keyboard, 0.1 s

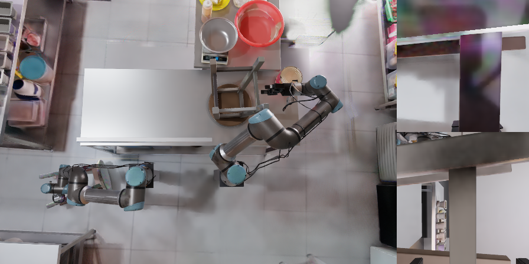R 433 1579 486, -100 2 -2, -2 -100 1, 88. L -1051 2486 -106, -6 100 -2, -95 -6 -31, 31. Camera 2736, 4 99 15, 100 -4 0

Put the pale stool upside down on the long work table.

L> r1 x31
